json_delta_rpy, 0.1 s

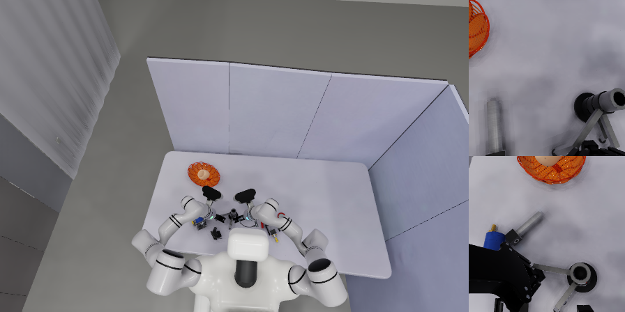R 302 26 82, 16 34 -93, 49 -84 -23, 0. L 309 105 49, 16 -34 -93, -48 -85 22, 0. Camera -119 42 1399, 50 1 -86, 6 -100 2

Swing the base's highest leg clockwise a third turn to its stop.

{"right": {"position": {"x": -2.4, "y": 14.5, "z": -1.0}}, "left": {"position": {"x": 9.3, "y": 2.2, "z": 0.2}}}
